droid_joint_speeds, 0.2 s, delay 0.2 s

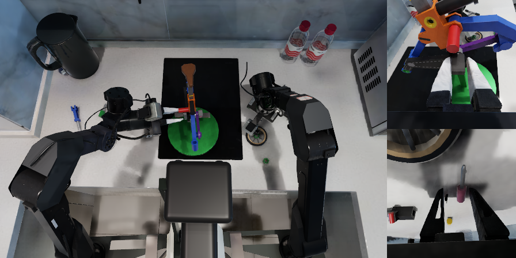R joints 10 123 -90 28 -14 -133, 450 -279 17, 25 -14 -96, 62 78 5, 29. L joints -26 103 -60 -26 -46 42, 370 25 207, 19 -93 -30, -97 -13 -21, 15. Camera 74 -20 929, 32 0 -95, -4 -100 -1

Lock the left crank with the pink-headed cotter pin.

[0.00, 0.00, 0.00, -0.01, 0.00, 0.00, 0.76, 0.00, 0.00, 0.00, 0.00, 0.00, 0.00, 1.00]
